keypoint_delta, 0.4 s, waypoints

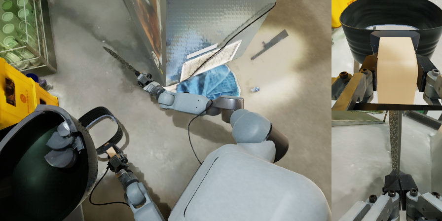R -182 1154 615, -64 25 73, 63 -38 68, 3. L -284 1146 139, -54 51 67, 78 0 62, 36. Camera 1333, 0 95 30, 100 0 0

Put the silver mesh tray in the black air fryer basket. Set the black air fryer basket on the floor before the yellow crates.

R493489484479491479468489475 L492524518471498478527498523
